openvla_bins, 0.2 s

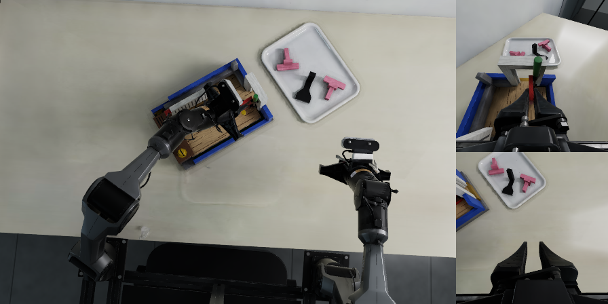R 302 29 1168, 3 -26 96, 100 9 -1, 24. L 34 -123 1239, 66 -28 70, 50 85 -13, 10. Camera 1315, 0 -14 -99

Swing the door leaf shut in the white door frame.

128 128 128 128 128 128 64 128 128 128 128 128 128 25
